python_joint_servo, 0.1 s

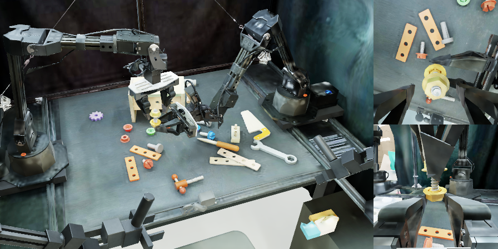R joints 8 30 32 0 -72 0, -85 86 151, -15 98 15, 99 15 0, 24. L joints -12 10 -4 1 87 -123, -91 81 198, 3 3 -100, 34 -94 -2, 51. Camera -948 278 831, 75 -26 -61, -32 -95 0
right.servo_j([0.134, 0.531, 0.553, 0.003, -1.260, 0.005])
right.gripper.move(0.024)
left.servo_j([-0.218, 0.171, -0.079, 0.019, 1.517, -2.150])
left.gripper.move(0.051)

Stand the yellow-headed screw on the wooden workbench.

right.gripper.move(0.014)
left.servo_j([-0.219, 0.163, -0.075, 0.018, 1.517, -2.153])
left.gripper.move(0.052)
